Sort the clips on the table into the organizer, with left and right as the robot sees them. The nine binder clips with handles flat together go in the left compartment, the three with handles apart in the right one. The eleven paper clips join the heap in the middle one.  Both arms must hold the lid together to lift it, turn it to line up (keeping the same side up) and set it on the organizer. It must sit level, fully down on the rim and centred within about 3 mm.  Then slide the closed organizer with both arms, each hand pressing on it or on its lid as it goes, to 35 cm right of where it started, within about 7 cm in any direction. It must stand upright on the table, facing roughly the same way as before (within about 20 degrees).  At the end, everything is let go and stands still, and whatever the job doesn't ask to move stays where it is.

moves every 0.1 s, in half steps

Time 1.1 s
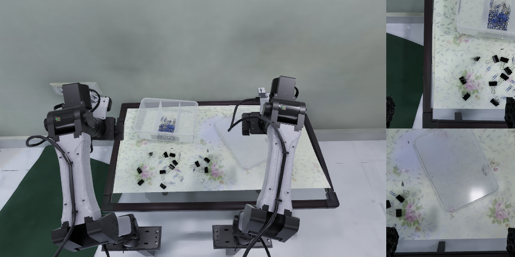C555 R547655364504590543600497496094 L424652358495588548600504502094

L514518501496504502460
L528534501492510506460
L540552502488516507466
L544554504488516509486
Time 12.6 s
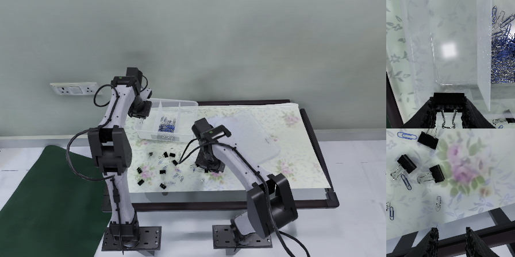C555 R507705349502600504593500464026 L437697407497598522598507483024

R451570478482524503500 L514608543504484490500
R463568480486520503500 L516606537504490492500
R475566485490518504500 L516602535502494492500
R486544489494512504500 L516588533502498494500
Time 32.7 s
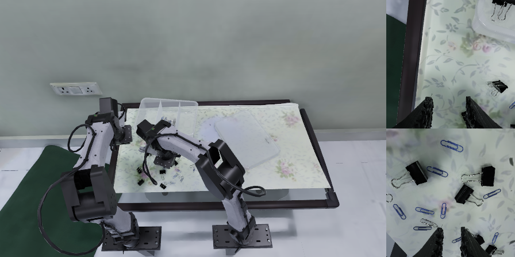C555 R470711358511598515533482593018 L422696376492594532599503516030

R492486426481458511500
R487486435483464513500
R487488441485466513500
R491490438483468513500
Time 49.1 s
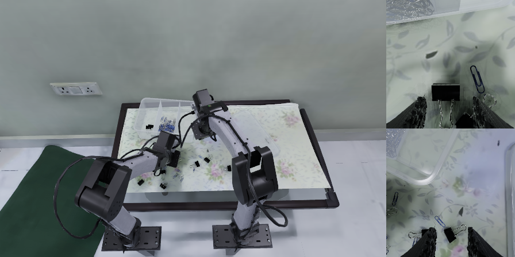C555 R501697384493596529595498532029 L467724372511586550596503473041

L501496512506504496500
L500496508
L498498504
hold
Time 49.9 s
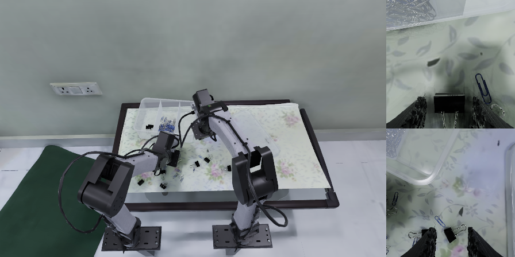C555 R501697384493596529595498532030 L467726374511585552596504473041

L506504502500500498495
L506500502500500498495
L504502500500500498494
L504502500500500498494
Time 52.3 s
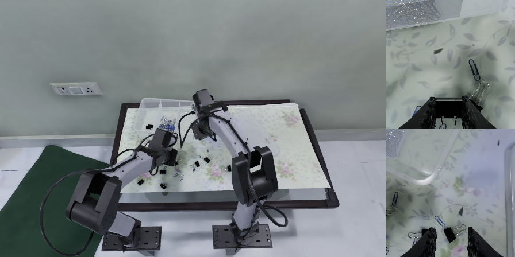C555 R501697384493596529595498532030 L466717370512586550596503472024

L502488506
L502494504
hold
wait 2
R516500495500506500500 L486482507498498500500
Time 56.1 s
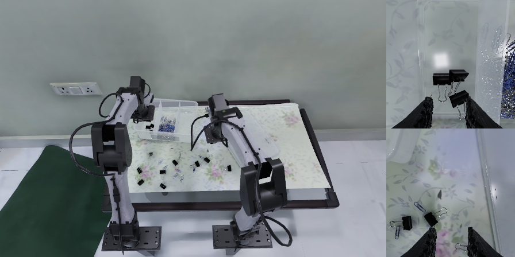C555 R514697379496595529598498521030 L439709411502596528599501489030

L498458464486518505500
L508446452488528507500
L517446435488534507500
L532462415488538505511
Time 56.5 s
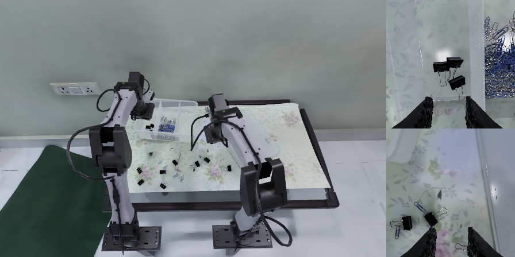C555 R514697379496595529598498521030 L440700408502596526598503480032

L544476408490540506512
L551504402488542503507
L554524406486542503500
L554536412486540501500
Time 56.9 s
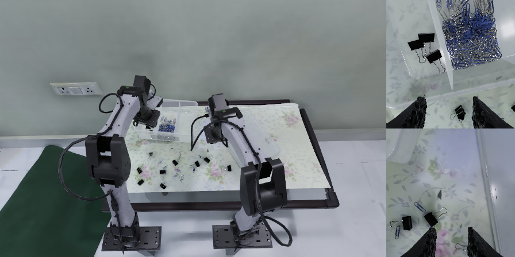C555 R514697379496595529598498521030 L447696397504597524593505464041

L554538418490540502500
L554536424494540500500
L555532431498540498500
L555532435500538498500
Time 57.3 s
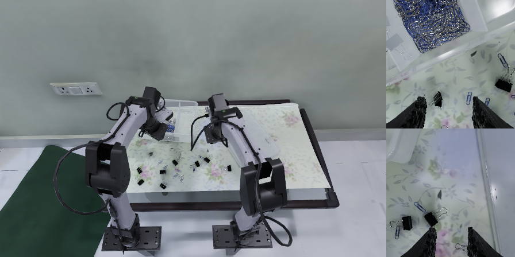C555 R514697379496595529598498521030 L455700385506598519585505448041

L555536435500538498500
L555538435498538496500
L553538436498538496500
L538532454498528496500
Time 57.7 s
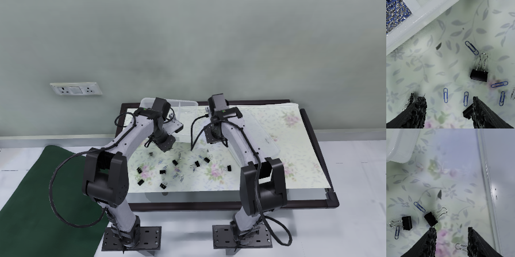C555 R514697379496596529598498521030 L464704374510598518573505432041

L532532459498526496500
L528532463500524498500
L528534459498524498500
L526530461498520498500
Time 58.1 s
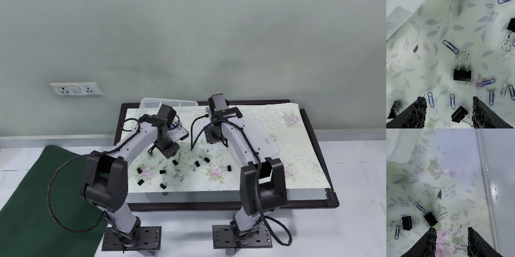C555 R514697379496596529598498521030 L468707370512598517566505425041

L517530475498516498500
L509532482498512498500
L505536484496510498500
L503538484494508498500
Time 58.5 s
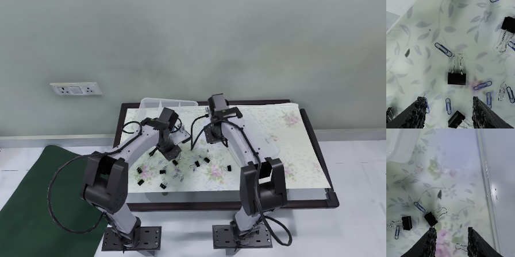C555 R514697379496596529598498521030 L469709369513597518564506423041

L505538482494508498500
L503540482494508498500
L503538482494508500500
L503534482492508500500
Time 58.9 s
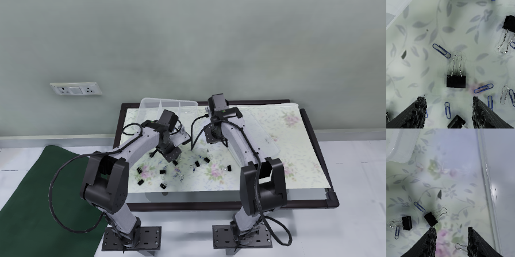C555 R514697379496596529598498521030 L469711369514597519563506423041

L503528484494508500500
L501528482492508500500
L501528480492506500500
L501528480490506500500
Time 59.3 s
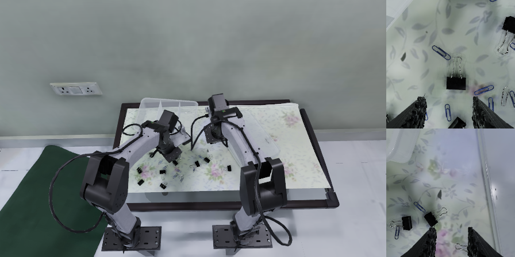C555 R514697379496596529598498521030 L470712368515597519562506422041

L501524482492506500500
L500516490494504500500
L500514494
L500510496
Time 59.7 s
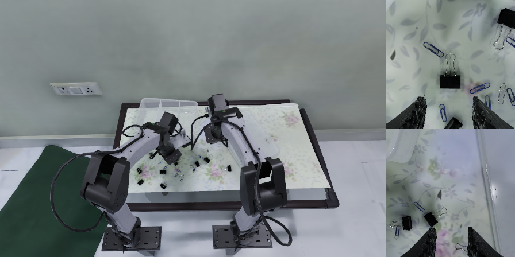C555 R514697379496596529598498521030 L470714367515597516561504421041

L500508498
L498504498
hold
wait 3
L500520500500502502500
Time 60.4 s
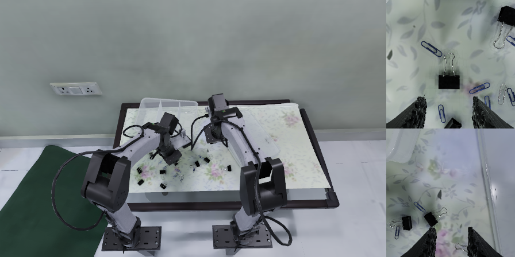C555 R514697379496596529598498521030 L470714367515598516561503421041

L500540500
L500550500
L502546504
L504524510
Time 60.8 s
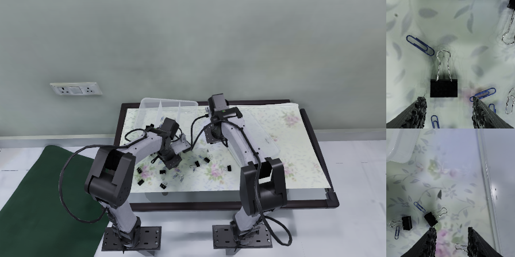C555 R514697379496596529598498521030 L469722365514598513560502420041

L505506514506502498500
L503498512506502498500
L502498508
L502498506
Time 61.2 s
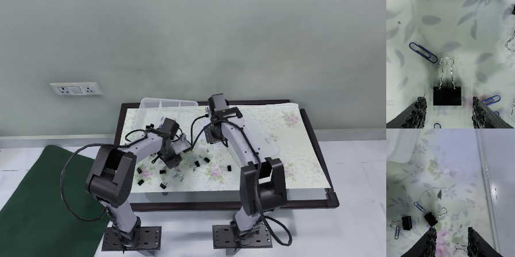C555 R514697379496596529598498521030 L470723367515598515560503420041

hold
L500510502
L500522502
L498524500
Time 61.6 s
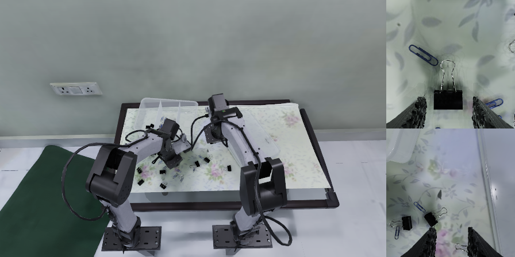C555 R514697379496596529598498521030 L470724367515598515559503420041

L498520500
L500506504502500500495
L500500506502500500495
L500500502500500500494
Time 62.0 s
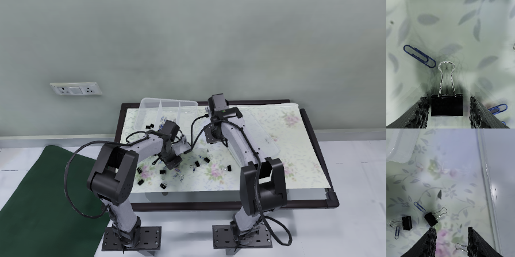C555 R514697379496596529598498521030 L470726367515598515559503419036

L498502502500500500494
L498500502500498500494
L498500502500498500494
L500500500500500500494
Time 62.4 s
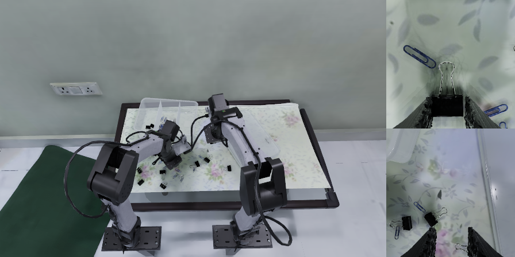C555 R514697379496596529598498521030 L470726367515598515559503419029

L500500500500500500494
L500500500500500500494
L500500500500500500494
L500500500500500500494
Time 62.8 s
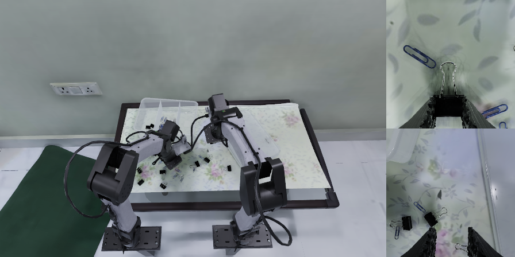C555 R514697379496596529598498521030 L470726367515598515559503419024

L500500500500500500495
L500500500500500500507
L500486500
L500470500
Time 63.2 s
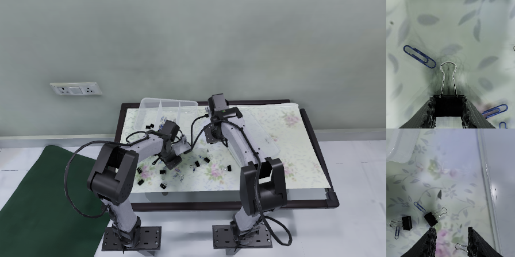C555 R514697379496596529598498521030 L470726367515598515559503419024

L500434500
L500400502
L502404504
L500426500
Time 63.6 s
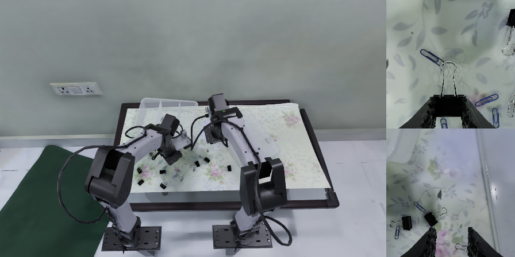C555 R514697379496596529598498521030 L471718369516597517559504419024

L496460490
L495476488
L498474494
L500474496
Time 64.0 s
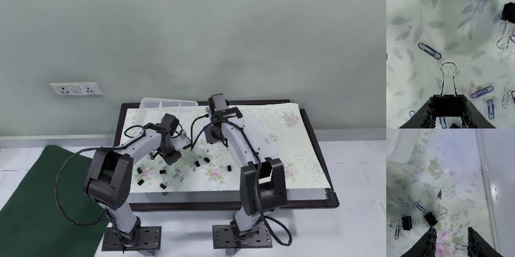C555 R514697379496596529598498521030 L470717367515598514559503419024

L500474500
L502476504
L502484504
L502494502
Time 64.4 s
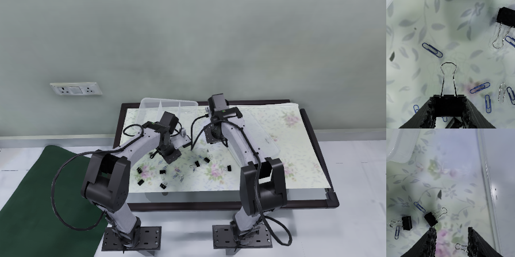C555 R514697379496596529598498521030 L470713367515598516559504419024

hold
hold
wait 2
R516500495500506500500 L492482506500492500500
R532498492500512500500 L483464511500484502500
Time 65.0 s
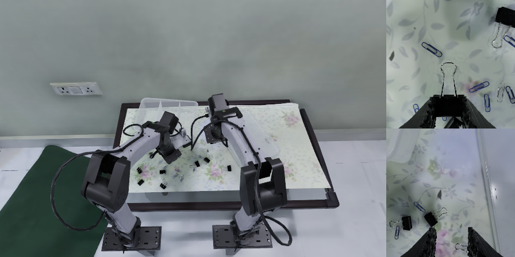C555 R514697379496596529598498521030 L470712367515598515559503420024

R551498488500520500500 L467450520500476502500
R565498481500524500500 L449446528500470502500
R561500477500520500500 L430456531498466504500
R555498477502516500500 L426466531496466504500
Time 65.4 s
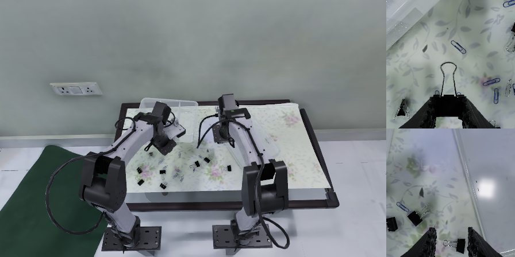C555 R522698379499596529599498512030 L465705372515597519568504427024

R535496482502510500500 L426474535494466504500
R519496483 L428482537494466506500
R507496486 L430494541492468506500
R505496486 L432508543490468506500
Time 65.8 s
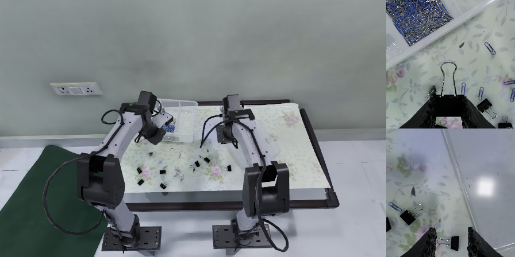C555 R526698379500596529600498508030 L454697380512596523580504440024

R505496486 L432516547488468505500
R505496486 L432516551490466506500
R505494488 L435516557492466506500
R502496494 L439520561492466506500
